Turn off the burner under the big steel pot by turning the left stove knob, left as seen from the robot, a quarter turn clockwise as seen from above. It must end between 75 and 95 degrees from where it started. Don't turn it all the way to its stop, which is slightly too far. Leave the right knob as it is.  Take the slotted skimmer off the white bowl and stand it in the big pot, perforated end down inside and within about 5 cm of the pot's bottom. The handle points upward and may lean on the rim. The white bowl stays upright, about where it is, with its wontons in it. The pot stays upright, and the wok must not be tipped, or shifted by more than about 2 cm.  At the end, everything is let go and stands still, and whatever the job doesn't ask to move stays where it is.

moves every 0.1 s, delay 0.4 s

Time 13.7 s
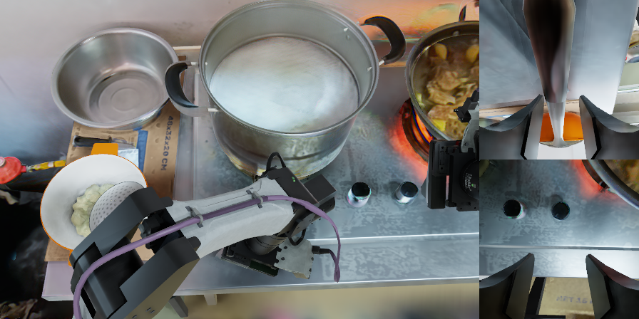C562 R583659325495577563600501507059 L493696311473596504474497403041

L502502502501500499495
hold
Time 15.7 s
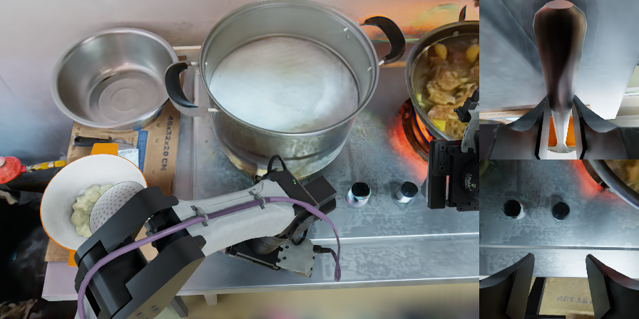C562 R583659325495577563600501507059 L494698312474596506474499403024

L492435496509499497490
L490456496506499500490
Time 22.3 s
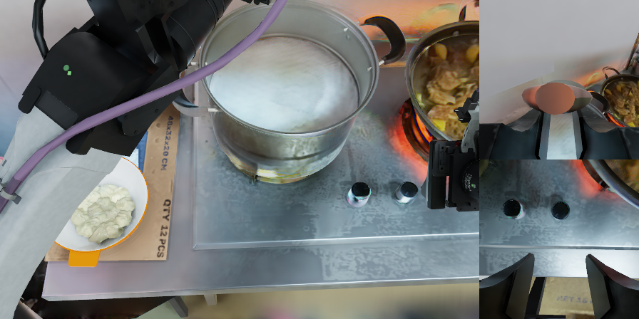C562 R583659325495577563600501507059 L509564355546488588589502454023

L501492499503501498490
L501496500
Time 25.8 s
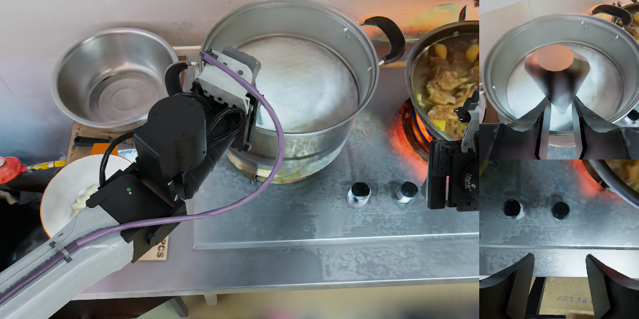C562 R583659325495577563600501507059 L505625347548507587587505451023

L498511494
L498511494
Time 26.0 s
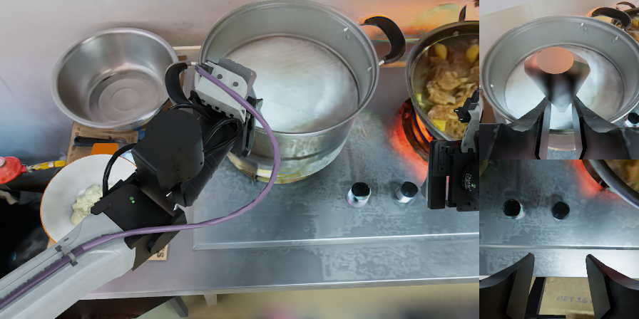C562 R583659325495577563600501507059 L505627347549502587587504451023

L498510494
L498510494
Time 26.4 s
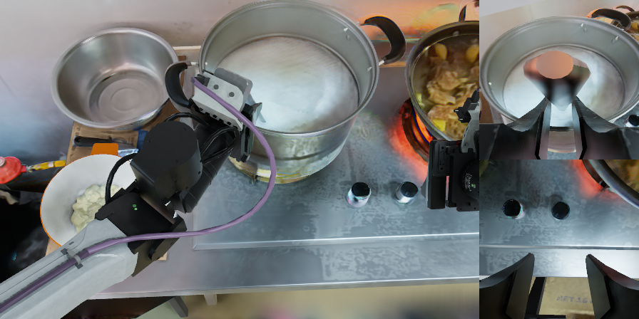C562 R583659325495577563600501507059 L504628347549500587587503451023

L497507497
L497505498
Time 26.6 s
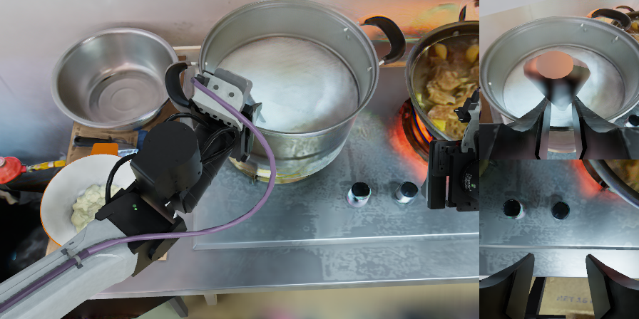C562 R583659325495577563600501507059 L504628347549499587587503451023

L499503499
L499503499
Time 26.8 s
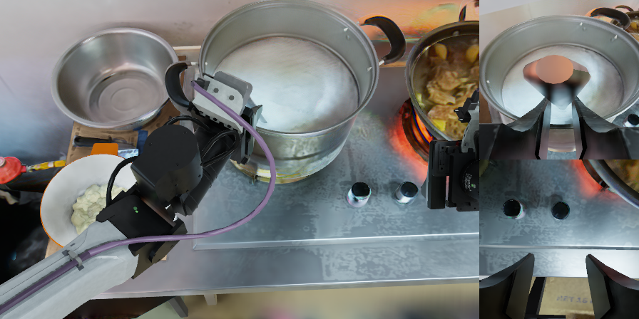C562 R583659325495577563600501507059 L505629346549500587587502451023

L499502499
L500502499
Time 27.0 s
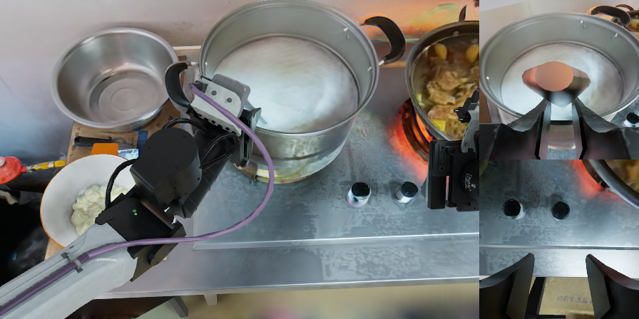C562 R583659325495577563600501507059 L504630346548500588588501452023

hold
hold
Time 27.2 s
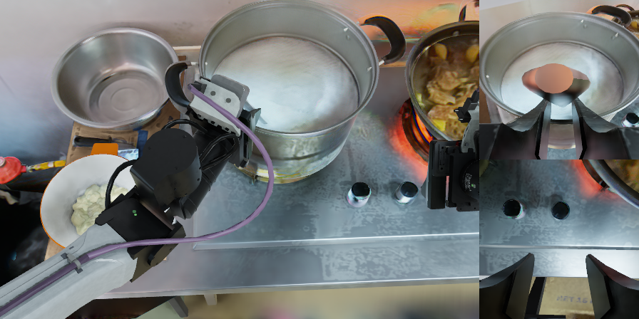C562 R583659325495577563600501507059 L504630346548500588588501452023

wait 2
L500501500500500501507
hold
L500500501500500501514
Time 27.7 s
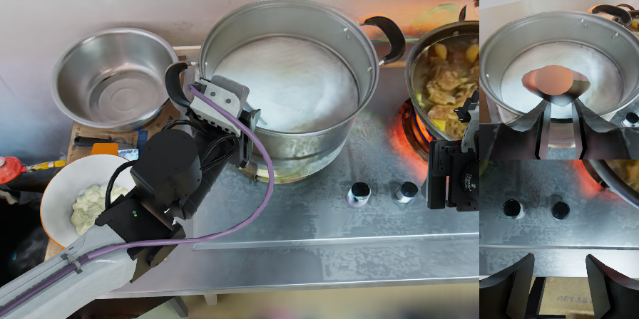C562 R583659325495577563600501507059 L504630345548500588588501452023

hold
L500497501501500500496
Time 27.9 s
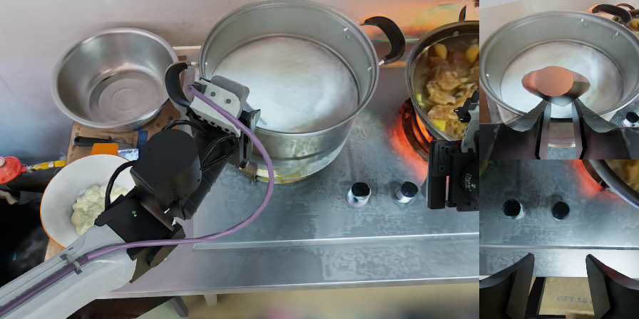C562 R583659325495577563600501507059 L504630345548501588588501452023

L500497501501500500489
L500496501
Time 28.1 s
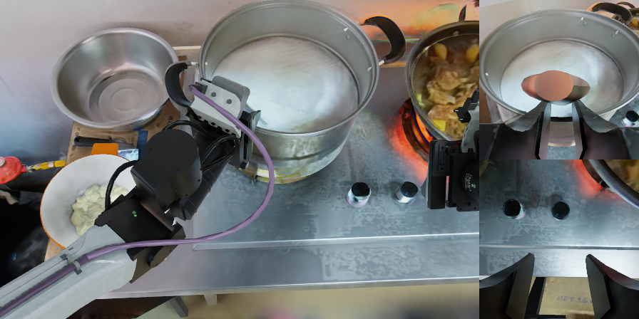C562 R583659325495577563600501507059 L504631345548502588588501452025

L500496501
L500496501501500499511
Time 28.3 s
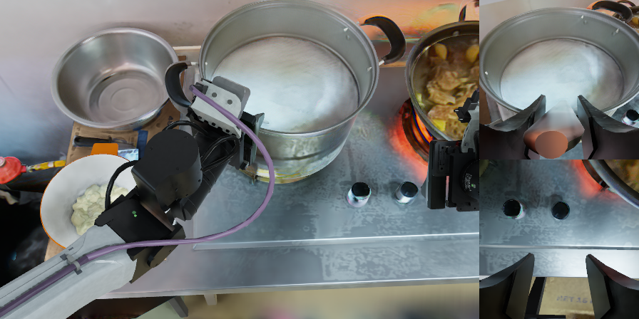C562 R583659325495577563600501507059 L504631345548502588588501452034

L500495501501500499511
L494493491501500499514
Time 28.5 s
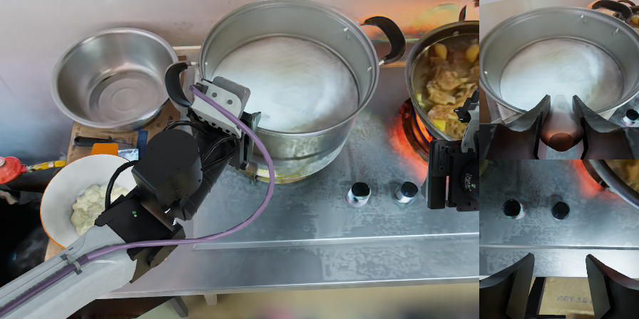C562 R583659325495577563600501507059 L504632345548502588588501452025

L488491480501500500508
L479483462499500500511
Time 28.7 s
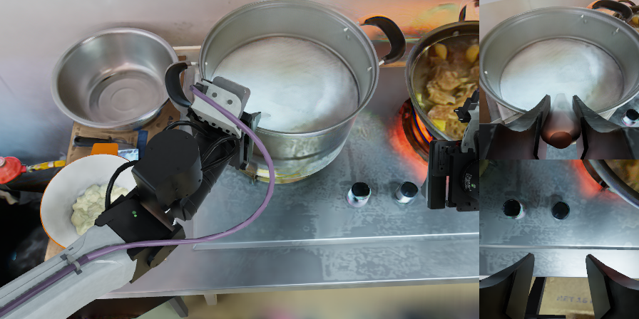C562 R583659325495577563600501507059 L504632345548502588588501452027

L472482449497500502507
L473488452494499504506
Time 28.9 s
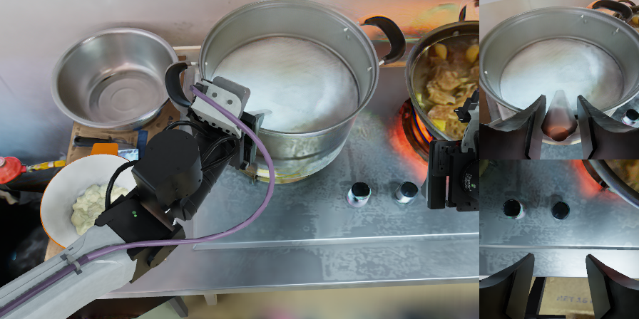C562 R583659325495577563600501507059 L504631345548502588588501452037

L476498462491498507500
L486515482489498509500
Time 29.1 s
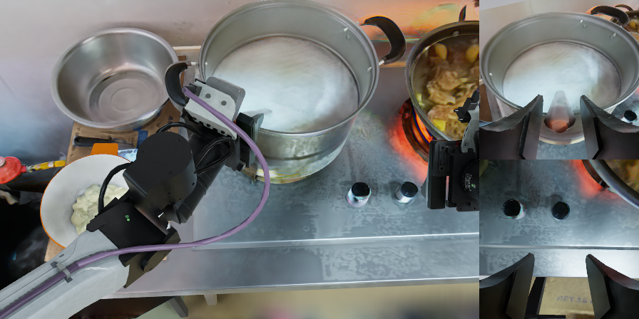C562 R583659325495577563600501507059 L502627342548499588588500452044

L493520494490498508500
L497519500493498506500
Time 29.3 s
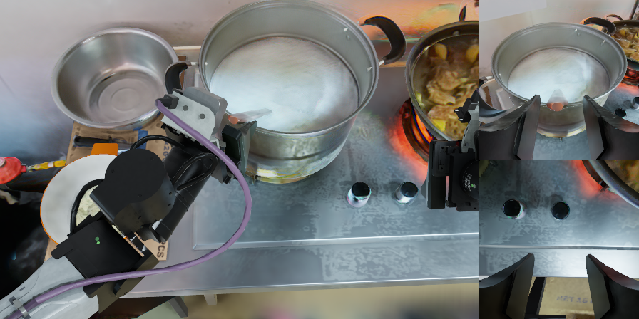C562 R583659325495577563600501507059 L498619333549495587587499450049

L498513501495498504500
L499508501497498502500
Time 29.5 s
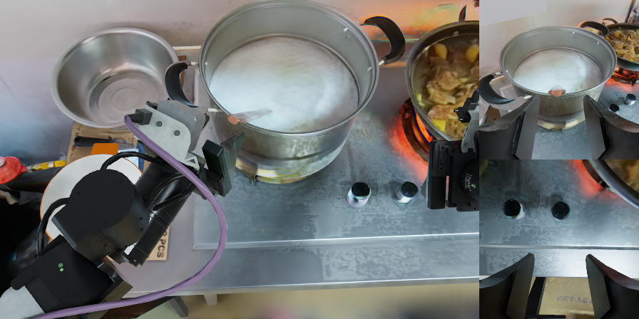C562 R583659325495577563600501507059 L494616327550496587587499450050

L500506501
L500503501
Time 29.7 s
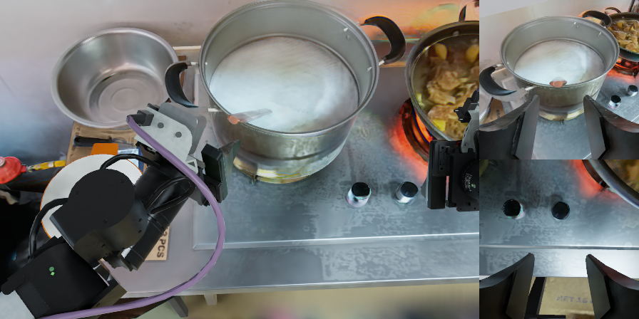C562 R583659325495577563600501507059 L494618326549502587587501451051

L501502501
hold
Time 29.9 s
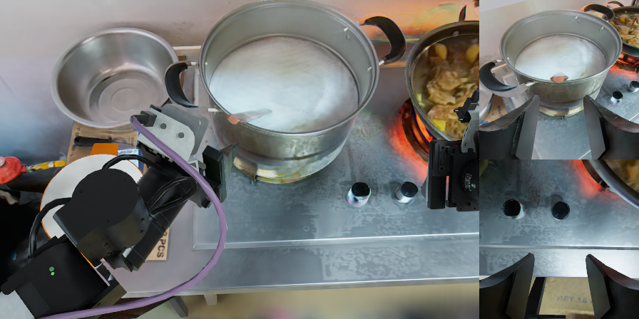C562 R583659325495577563600501507059 L493619326549504587587501451051

hold
hold
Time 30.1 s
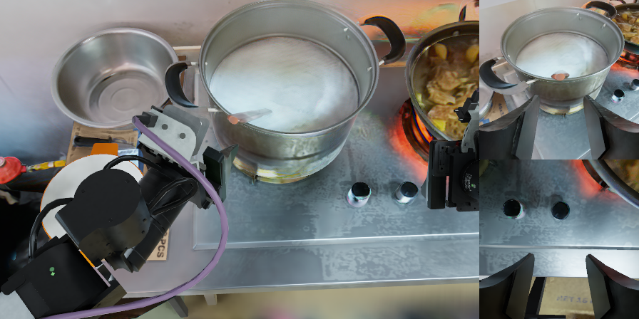C562 R583659325495577563600501507059 L493620325548505588588502452051

hold
hold
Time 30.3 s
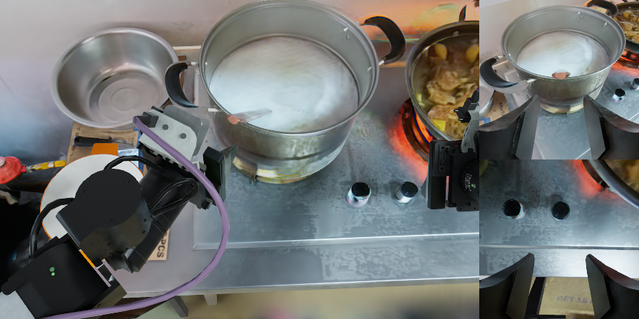C562 R583659325495577563600501507059 L493620326548506588588502452051

hold
hold
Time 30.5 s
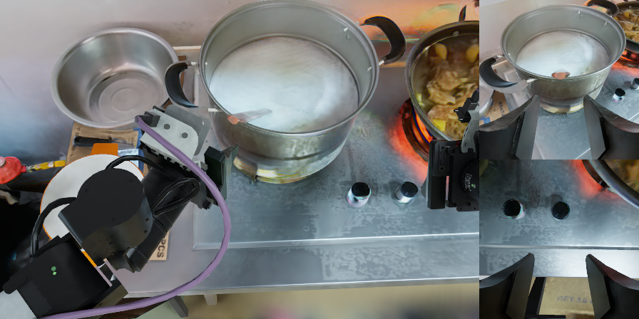C562 R583659325495577563600501507059 L493621326547506588588502452051

hold
hold
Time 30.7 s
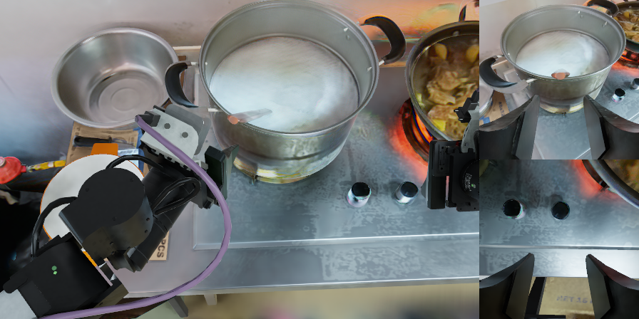C562 R583659325495577563600501507059 L493621326547506588588502452051

hold
hold
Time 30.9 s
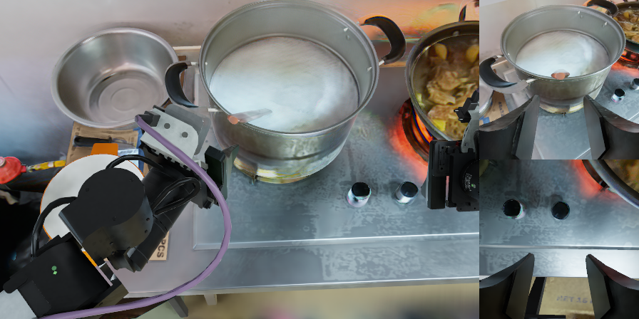C562 R583659325495577563600501507059 L493621326547506588588502452051

hold
hold
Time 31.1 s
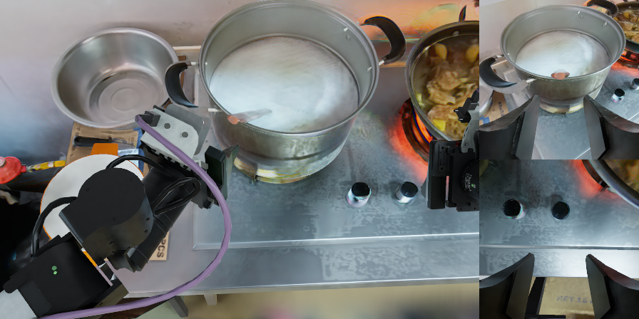C562 R583659325495577563600501507059 L493621326547506588588502452051

hold
hold
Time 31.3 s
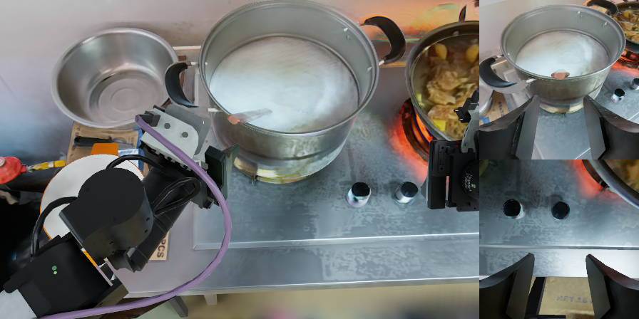C562 R583659325495577563600501507059 L493621326547506588588502452051

hold
hold
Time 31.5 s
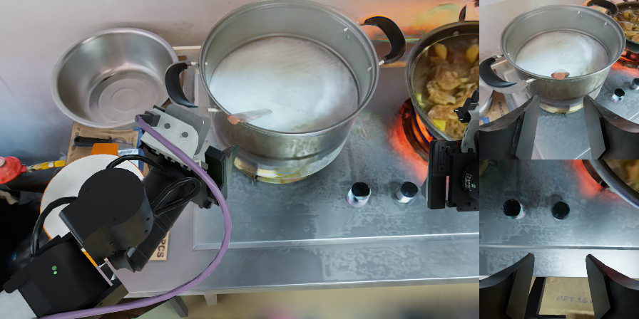C562 R583659325495577563600501507059 L493621326547506588588502452051

done
